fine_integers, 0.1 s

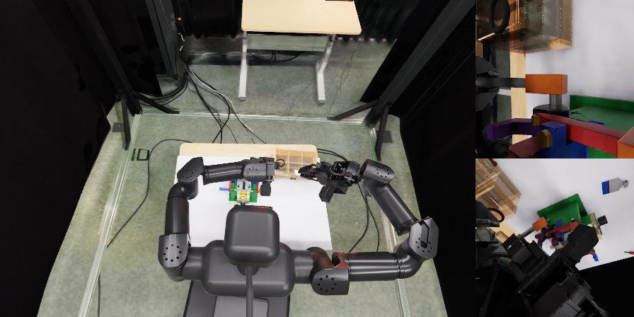R 403 -241 277, 31 71 -64, 34 55 77, 13. L 519 -89 134, 58 -1 -82, 3 100 1, 10. Camera -88 36 1337, 46 1 -89, 3 -100 1
40256,-24139,27702,6757,26414,12672,1333,51886,-8880,13386,450,25270,12,966

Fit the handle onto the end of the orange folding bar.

40263,-24142,27707,6754,26412,12668,1270,51582,-8889,13205,459,25285,13,0
